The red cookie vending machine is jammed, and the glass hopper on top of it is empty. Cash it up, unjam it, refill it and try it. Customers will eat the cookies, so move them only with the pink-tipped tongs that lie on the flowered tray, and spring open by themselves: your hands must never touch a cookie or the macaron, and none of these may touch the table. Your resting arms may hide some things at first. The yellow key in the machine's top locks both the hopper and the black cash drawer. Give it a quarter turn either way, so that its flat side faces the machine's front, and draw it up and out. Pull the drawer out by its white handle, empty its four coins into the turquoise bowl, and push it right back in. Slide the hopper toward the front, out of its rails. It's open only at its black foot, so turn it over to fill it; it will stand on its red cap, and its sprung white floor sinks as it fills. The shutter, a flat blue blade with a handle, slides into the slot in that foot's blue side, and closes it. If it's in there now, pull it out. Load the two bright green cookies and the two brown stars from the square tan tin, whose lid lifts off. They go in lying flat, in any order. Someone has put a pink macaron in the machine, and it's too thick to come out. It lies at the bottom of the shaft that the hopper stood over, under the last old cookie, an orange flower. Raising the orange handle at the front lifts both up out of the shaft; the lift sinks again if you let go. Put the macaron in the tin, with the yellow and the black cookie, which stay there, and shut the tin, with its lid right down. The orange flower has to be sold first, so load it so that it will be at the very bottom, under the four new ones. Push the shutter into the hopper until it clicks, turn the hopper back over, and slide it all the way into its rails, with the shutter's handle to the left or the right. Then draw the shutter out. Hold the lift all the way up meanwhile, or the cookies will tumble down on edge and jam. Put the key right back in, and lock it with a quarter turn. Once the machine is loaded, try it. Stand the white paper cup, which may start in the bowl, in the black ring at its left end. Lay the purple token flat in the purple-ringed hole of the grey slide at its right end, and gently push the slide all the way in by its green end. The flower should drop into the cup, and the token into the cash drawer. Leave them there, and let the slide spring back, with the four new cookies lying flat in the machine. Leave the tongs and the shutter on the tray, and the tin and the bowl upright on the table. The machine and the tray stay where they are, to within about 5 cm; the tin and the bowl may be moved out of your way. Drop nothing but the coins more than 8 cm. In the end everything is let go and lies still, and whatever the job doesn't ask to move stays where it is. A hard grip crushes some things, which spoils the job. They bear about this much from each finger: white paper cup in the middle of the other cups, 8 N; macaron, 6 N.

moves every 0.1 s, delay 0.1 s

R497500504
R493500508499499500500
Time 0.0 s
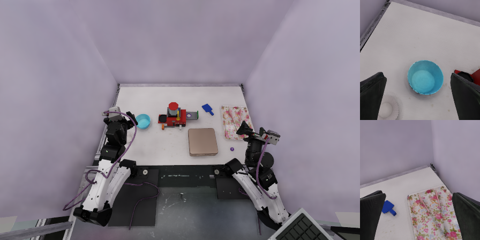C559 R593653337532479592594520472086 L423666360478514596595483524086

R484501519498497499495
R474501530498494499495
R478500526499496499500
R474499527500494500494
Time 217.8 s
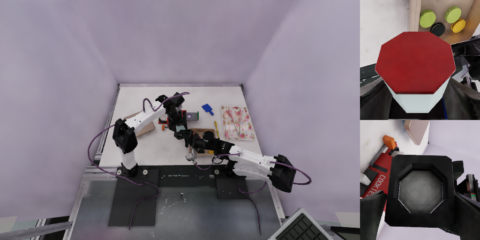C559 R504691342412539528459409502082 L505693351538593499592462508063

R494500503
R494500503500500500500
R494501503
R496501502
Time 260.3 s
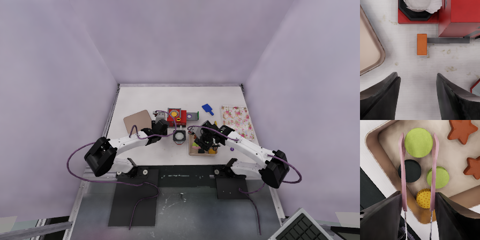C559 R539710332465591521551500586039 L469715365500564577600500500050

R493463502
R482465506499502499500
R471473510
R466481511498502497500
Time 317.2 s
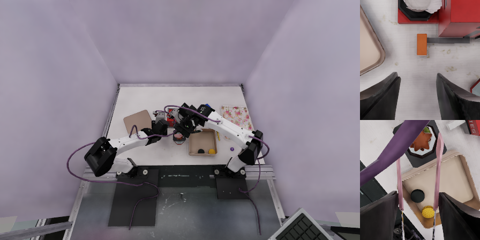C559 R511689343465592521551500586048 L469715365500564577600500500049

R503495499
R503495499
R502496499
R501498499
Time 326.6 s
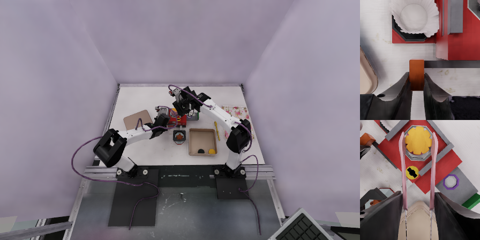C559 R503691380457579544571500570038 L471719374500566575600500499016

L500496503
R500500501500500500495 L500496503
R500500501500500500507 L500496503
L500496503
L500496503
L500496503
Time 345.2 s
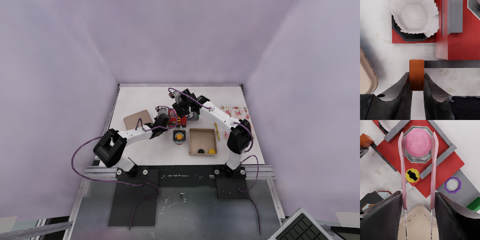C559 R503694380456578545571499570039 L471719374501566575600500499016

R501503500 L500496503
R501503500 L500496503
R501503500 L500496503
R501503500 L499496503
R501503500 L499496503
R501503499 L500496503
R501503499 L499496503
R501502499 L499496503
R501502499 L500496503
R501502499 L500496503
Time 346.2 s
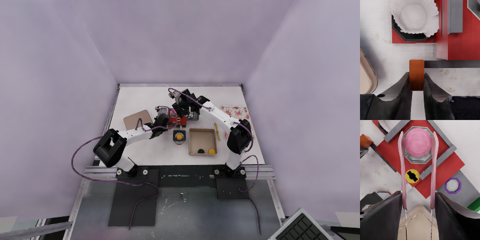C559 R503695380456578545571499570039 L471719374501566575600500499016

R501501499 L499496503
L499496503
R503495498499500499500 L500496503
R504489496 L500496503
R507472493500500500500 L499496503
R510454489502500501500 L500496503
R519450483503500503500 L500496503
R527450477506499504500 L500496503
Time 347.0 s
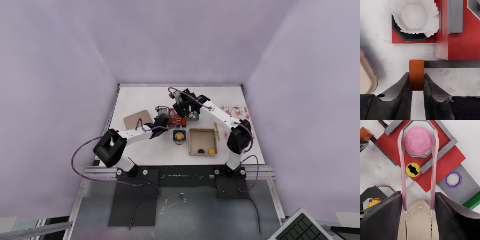C559 R505692378459580543571499570039 L471719374501566575600500499016

R534452471507499505500 L499496503
R539464468506499505500 L499496503
R539477470505500504500 L500496503
R538492471503500503500 L500496503
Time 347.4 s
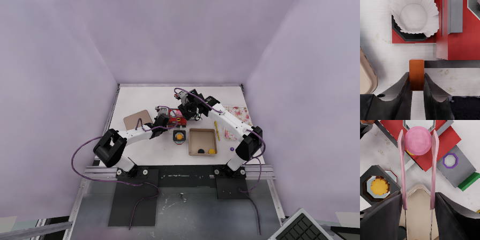C559 R515686369457579544571499570039 L471719374501566575600500499016

R526494480503499502500 L500496503
R524492481504499504500 L500496503
R524488481506498505500 L500496503
R531491475506498505500 L500496503
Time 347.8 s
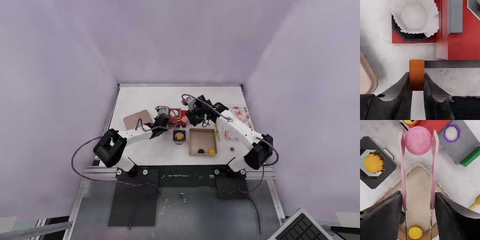C559 R525691361460582541571500570039 L471719374501566575600500499016

R525486481507498506500 L499496503
R523485481508498506500 L500496503
R524489480508498506500 L500496503
R528494475507497505500 L500496503
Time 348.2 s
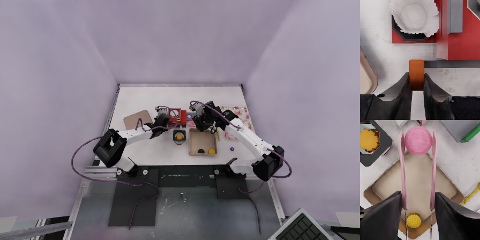C559 R534693353459581542571500570039 L471719374501566575600500499016

R522490481508497505500 L500496503
R520494484507497505500 L500496503
R518503484505497504500 L500496503
R520512483503498502500 L500496503
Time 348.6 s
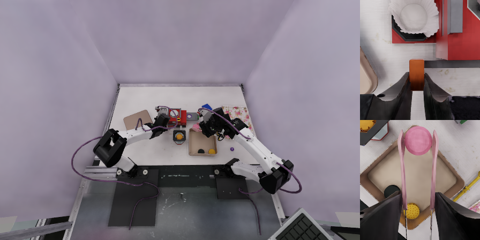C559 R542695347457579544571499571039 L471719374501566575600500499016

R517508486504498503500 L499496503
R510499491505498503500 L499496503
R507498495505498503500 L500496503
R504498496504498503500 L500496503
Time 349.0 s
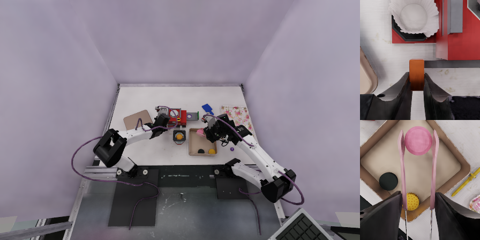C559 R548700342458579544571499570039 L471719374501566575600500499016

R504500497503499503500 L500496503
R503498498504499503500 L500496503
R502496499504499503500 L500496503
R502495500504499503500 L500496503
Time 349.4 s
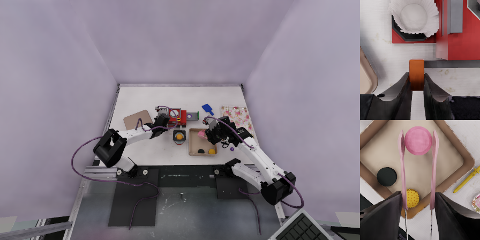C559 R550704340458581542571500570039 L471719374501566575600500499016

R502495500504499503500 L499496503
R501495500504499503500 L499496503
R500493501505499503500 L500496503
R498490502505499503500 L500496503
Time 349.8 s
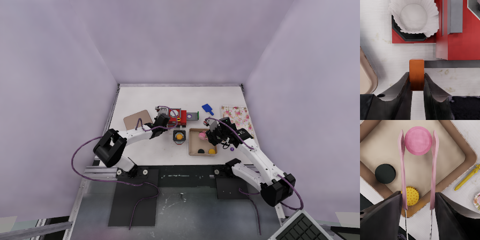C559 R551705339459581542571500570039 L471719374501566575600500499016

R497489503505499503500 L500496503
R497489504505499503500 L500496503
R497489504505499503500 L499496503
R497489503505499503500 L500496503
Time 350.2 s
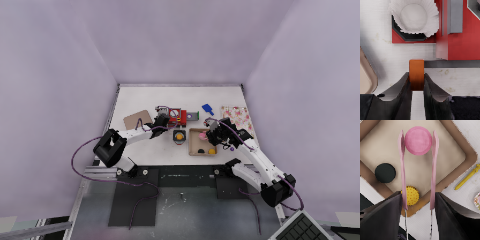C559 R551705339458581542571500570039 L471719374501566575600500499016

R497491504504499503500 L499496503
R498493504503500502500 L500496503
R498495504 L500496503
R498496503 L499496503
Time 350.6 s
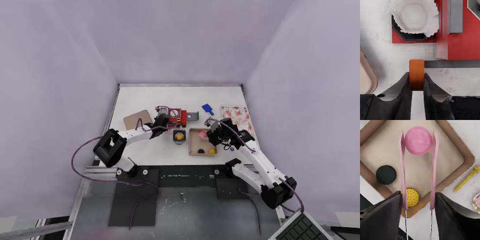C559 R551704339457579544571499570039 L471719374501566575600500499016

R499497502 L500496503
R499497502 L500496503
R499497502 L500496503
R499497501 L499496503
R499498501 L500496503
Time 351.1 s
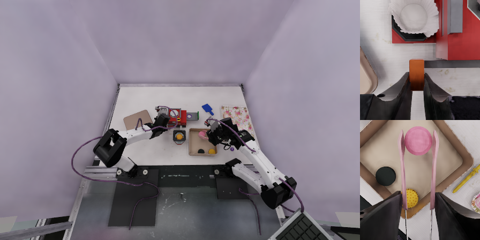C559 R551703340456578545571499570039 L471719374501566575600500499016

L500496503
L500496503
L499496503
R500505502 L500496503503499499514
R500509503501500500500 L500496503503499499508
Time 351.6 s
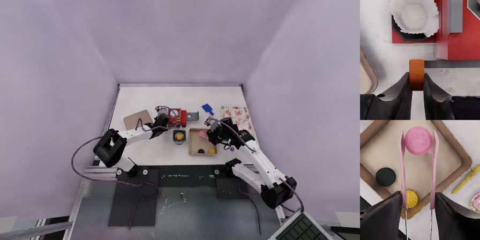C559 R551703340456578545571499570039 L471719374501566575600501499016

R499519503 L500496503502499499529
R500529502501500500500 L499521495495498499520
R501538498 L496552478485499503516
R502538498 L493556470483499503500
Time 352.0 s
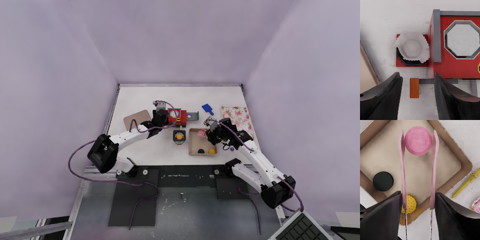C559 R550708341456577546571499570039 L472704380502553585600498499045

R502531498 L494546464485500502500
R501526499501501500500 L496536462487500501500
R502520499 L497530465489499500500
R502517498500501500500 L496530470489499501500
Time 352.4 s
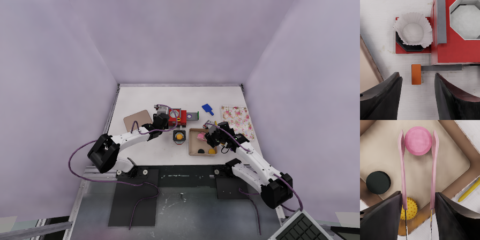C559 R550715341456577546571499570039 L473708373503556583600499497045

R502514497 L494533477489498502500
R503512495 L492535480488498503500
R503511495 L492535482489498503500
R504511494 L493534482489498502500
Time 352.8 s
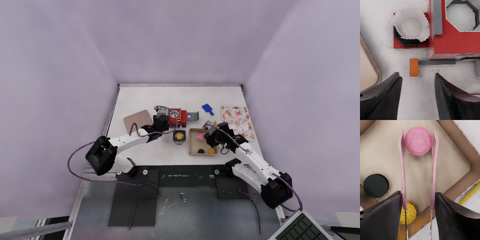C559 R550716342456576547571498570039 L473707372503556583600498498045

R504511494497501499514 L493533483489498502500
R504510494497501499509 L494533483489498502500
R503510494497500499506 L494530485490499502500
R503510493497500499500 L497523489492500501500
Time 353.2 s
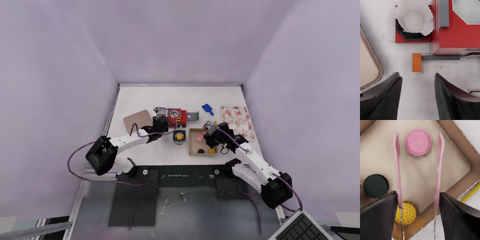C559 R550717342456576547571498570049 L471712370500560580600500500045

R502509494 L500514493495501500500
R502507495 L502505497
R501503497 L503500500
L502499501
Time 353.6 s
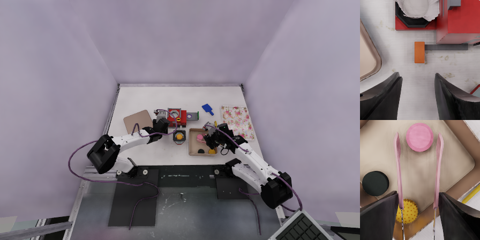C559 R551719340456578545571499570049 L471716368500564577600500500045

L501499501
L501499502
L500498502
R500496497499500499500 L500499502
R501493496 L500498502
R502483495498500499500 L500498502
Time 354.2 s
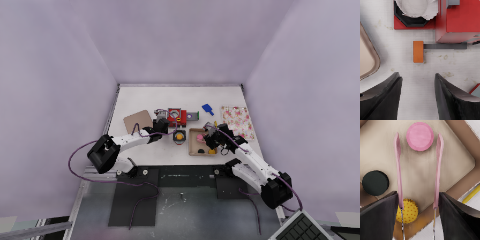C559 R551719340456578545571499570049 L471716367501564577600500499045

R502472497 L500498502
R501464500 L500498502
R500465501 L501498502
R501472498 L500498501
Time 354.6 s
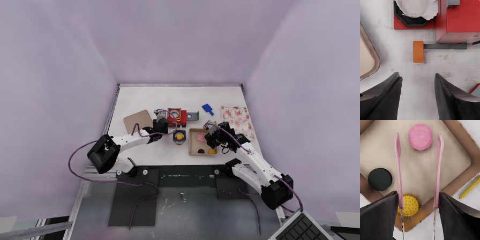C559 R551711340456578545571499570049 L471716367501564577600500499045

R502482496 L500498501
R502484497 L500498501
R501486499 L500499501
R500484500
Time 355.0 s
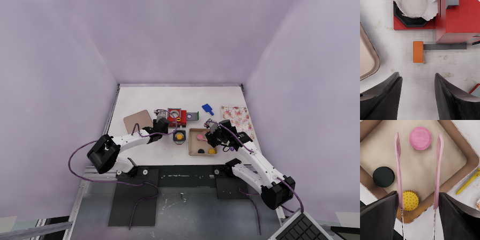C559 R551707339457579544571500570049 L471716368501564577600500499045

R499484501
R500486501
R500486502500500500500
R499486503
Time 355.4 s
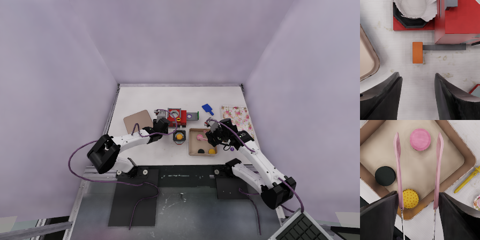C559 R551705339457578544571500570049 L471716368501563577600500499045

R499488502
R499490502
R499493501
R499493501
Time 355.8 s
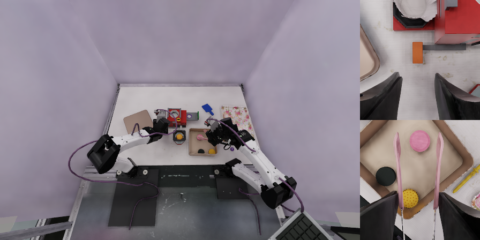C559 R551703340457578545571499570049 L471716368501563577600500499045

R499493501
R499493502
R499494502
R500496501
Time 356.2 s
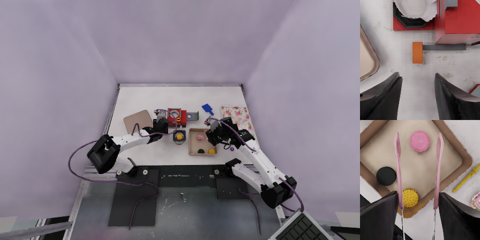C559 R551702340456578545571499570049 L471716368501563577600500499045

hold
hold
hold
hold
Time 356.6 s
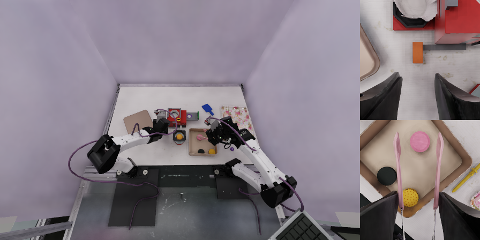C559 R551702340456578544571500570049 L471716368501563577600500499045

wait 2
R501498508504503501500
R501495516507506502500
R503492529512511505500
R506490542517517507500
R512490550519521508500
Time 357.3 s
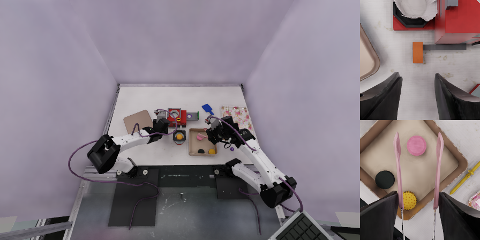C559 R551700345456574551575498566049 L471716368501563577600500499045

R516493553520523508500
R521495553520523508500
R524496553521522508500
R520497542517517506500
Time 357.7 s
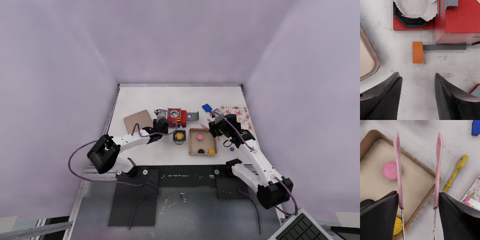C559 R556699357464562569587495549049 L471716368501563577600500499045

R522498540516516505500
R525498540516515505500
R523500533514513504500
R528502533514514505500
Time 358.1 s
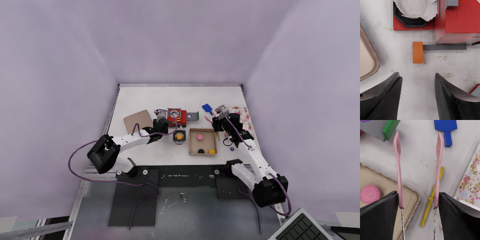C559 R564700367473553580593494535049 L471716368501563577600500499045

R528501533515513505500
R523500528513511504500
R527502528513511504500
R527500529514510505500
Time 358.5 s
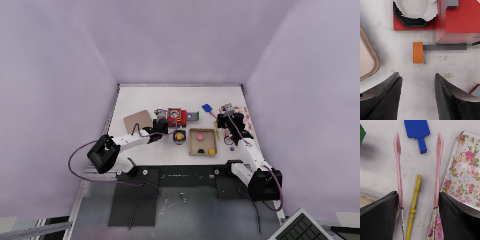C559 R572702375482546587597494523049 L471716368501563577600500499045

R522500524513508504500
R526502525513510504500
R526500525514509504500
R532501528515510505500
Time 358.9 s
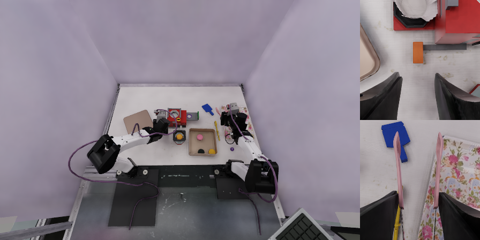C559 R580705381488540591599496515049 L471716368501563577600500499045

R539504528515511505500
R527499521514508503500
R525497519514506502500
R526496519515505502500
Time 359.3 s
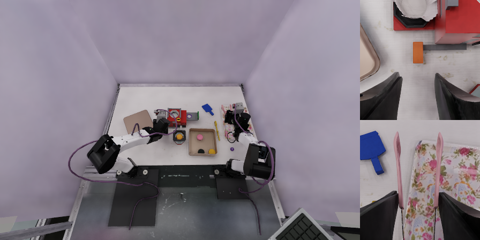C559 R591710388498534594600498503049 L471716368501563577600500499045

R523497515513504502500
R528505510510504502500
R528505506509502501500
R532508504508502500500
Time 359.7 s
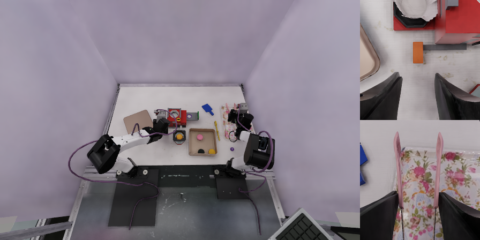C559 R600713392501529596600501499049 L471716368501563577600500499045

R526508502506502500500
R520505501506500499500
R515499501507499498500
R516499501506499498500
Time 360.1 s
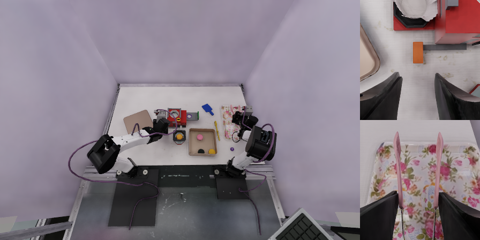C559 R608719391503529596600504496049 L471716368501563577600500499045

R516500500505500497500
R513498501505499497500
R510496502505499497500
R509494503505499497500
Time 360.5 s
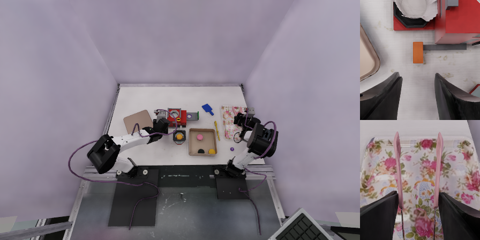C559 R613723390504530595600505495049 L471716368501563577600500499045

R509493504505499496500
R509493504505499496500
R509494503505500496500
R507494503504500497500
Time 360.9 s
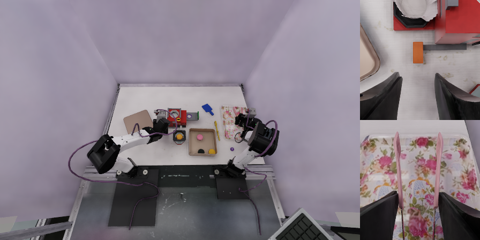C559 R615724390504530595600505495049 L471716368501563577600500499045

R504493503504500497500
R503491504505499497500
R502491504505500497500
R502491503504500497500
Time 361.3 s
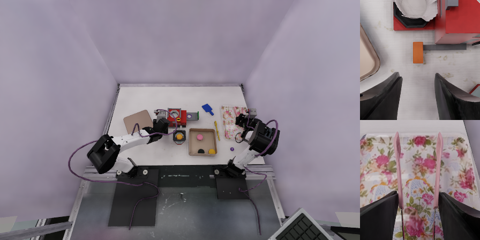C559 R616724390504529596600505495049 L471716368501563577600500499045

R502491503504500496500
R502492503504500497500
R501493502503500497500
R500496501
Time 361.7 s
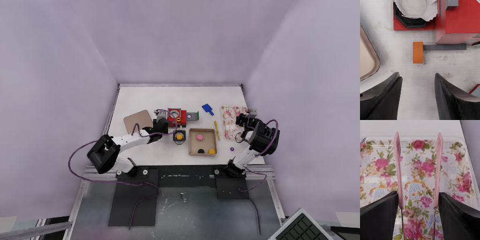C559 R617722391504526596600503495049 L471716368501563577600500499045

hold
hold
R500502498
R500502498
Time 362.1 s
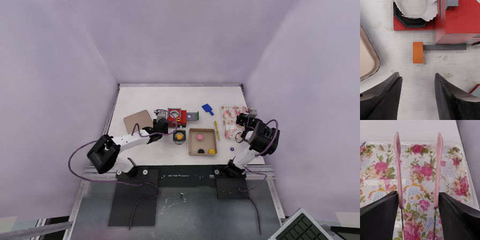C559 R617722391504525597600502495049 L471716368501563577600500499045

R500502498
R500502498
R500502498
R500502498
R499502498
R500502498
R504507499500500500500
R509512499501500500500
R509518500
R507522500
R501520501
R498516502502497499500
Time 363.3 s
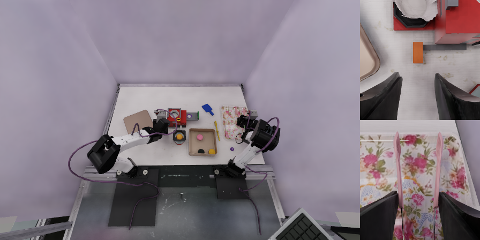C559 R620728390506527596600502493049 L471716368501563577600500499045

R497513502502497499500
R497512501
R497508501
R497505501501498500500
